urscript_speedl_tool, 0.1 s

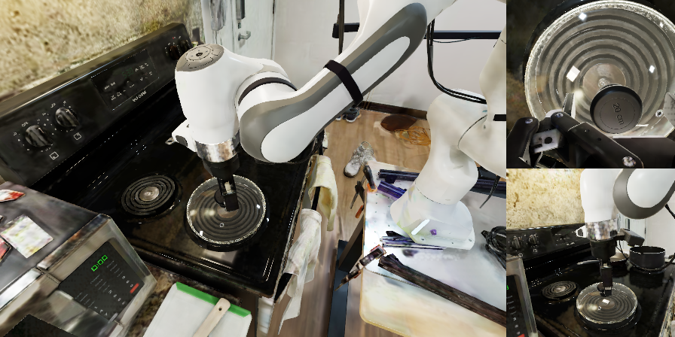R -61 467 379, 3 99 10, 27 8 -96, 85. Camera 608, 0 70 71, 100 0 0

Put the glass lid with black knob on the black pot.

speedl(in_tool([0.001, 0.006, 0.000, -0.04, -0.02, 0.00]), a=5)
rq_move(127)
